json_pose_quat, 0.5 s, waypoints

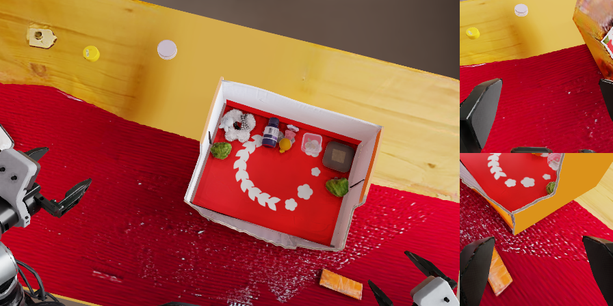R 207 -251 110, 54 65 -54, 78 -63 2, 70. L 222 281 170, 76 -31 -57, -34 -94 6, 82. Camera 162 3 857, 21 6 -98, 26 -96 0
{"right": {"position": [0.207, -0.251, 0.110], "rotation": [0.198, -0.789, -0.383, -0.439], "gripper": 0.070}, "left": {"position": [0.222, 0.281, 0.170], "rotation": [0.106, 0.875, -0.142, 0.450], "gripper": 0.082}}

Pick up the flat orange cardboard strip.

{"right": {"position": [0.162, -0.231, 0.037], "rotation": [0.212, -0.710, -0.633, -0.225], "gripper": 0.059}}
